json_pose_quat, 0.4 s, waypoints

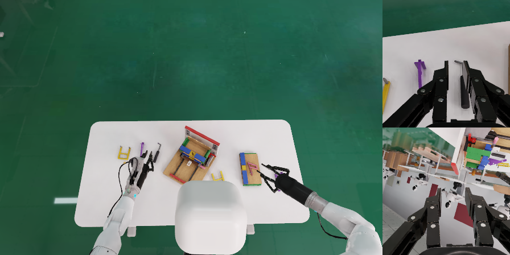R 488 -313 255, 64 65 -40, -76 58 -29, 33. L 604 233 104, 91 -16 -37, -17 -98 0, 20. Camera 75 8 1393, 47 1 -88, 4 -100 1
{"right": {"position": [0.488, -0.313, 0.255], "rotation": [0.532, -0.441, 0.712, 0.128], "gripper": 0.033}, "left": {"position": [0.604, 0.233, 0.104], "rotation": [0.050, 0.826, -0.071, 0.558], "gripper": 0.020}}

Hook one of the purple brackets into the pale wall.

{"right": {"position": [0.488, -0.312, 0.256], "rotation": [0.532, -0.441, 0.711, 0.129], "gripper": 0.032}, "left": {"position": [0.615, 0.288, 0.062], "rotation": [0.012, 0.841, -0.026, 0.540]}}
